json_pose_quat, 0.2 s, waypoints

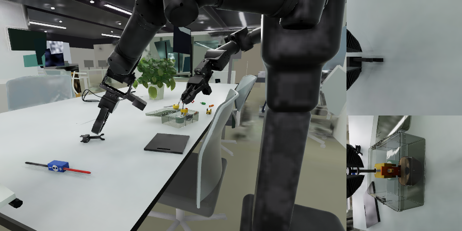R 399 -49 105, 27 73 -63, -94 34 -2, 11. L 630 307 43, 43 21 -88, -44 90 0, 22. Camera 89 833 297, 38 -89 -28, -92 -39 -1
{"right": {"position": [0.399, -0.049, 0.105], "rotation": [0.356, -0.523, 0.736, 0.240], "gripper": 0.011}, "left": {"position": [0.630, 0.307, 0.043], "rotation": [0.242, -0.218, 0.944, 0.057], "gripper": 0.022}}

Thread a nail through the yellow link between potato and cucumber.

{"right": {"position": [0.400, -0.049, 0.098], "rotation": [0.356, -0.522, 0.737, 0.239], "gripper": 0.000}}
